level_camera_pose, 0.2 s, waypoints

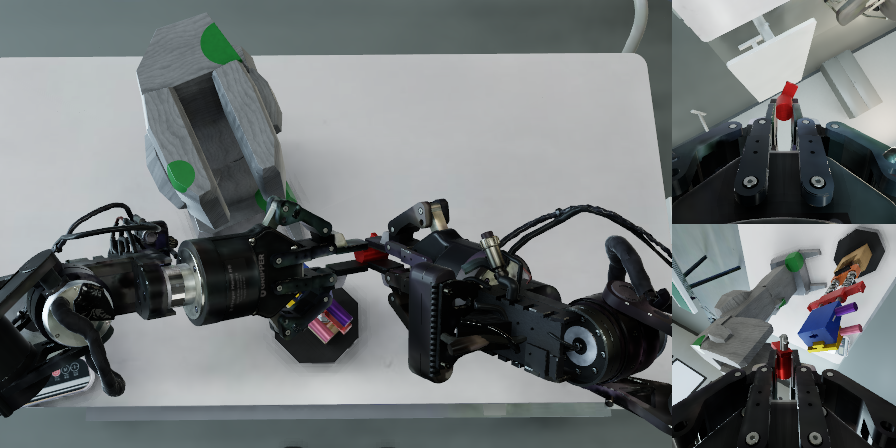R 43 711 175, -54 74 41, 2 49 -87, 18. L 16 703 170, 85 45 25, 0 -48 88, 17. Camera 1183, 0 96 28, 100 0 0
R511678294446574541502549413018 L504676292585545525500452588017

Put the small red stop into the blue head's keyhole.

R511678293446574540502549413000 L504676292585545526500451587030
